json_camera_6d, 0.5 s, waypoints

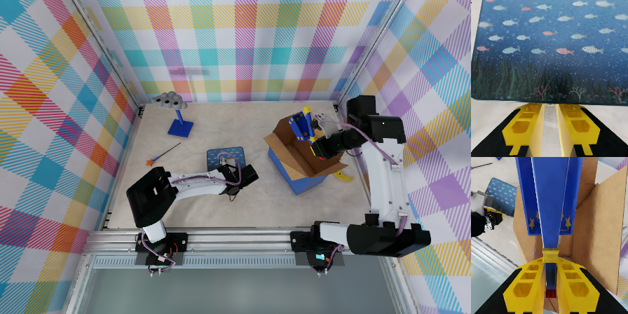R 279 -32 680, -29 13 95, 84 -44 32, 12. L -33 97 873, -12 -5 99, 99 -11 11, 16. Camera 850, -2 -51 -86
{"right": {"position": [0.279, -0.032, 0.680], "rotation": [-0.461, -0.887, -0.021, 0.839, -0.443, 0.316], "gripper": 0.012}, "left": {"position": [-0.033, 0.097, 0.873], "rotation": [-0.099, -0.993, -0.063, 0.988, -0.105, 0.109], "gripper": 0.016}}

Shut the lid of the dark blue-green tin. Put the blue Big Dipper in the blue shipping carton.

{"right": {"position": [0.289, -0.061, 0.668], "rotation": [-0.392, -0.913, -0.113, 0.884, -0.407, 0.230], "gripper": 0.000}, "left": {"position": [-0.015, 0.093, 0.876], "rotation": [-0.163, -0.982, -0.092, 0.980, -0.172, 0.098], "gripper": 0.000}}
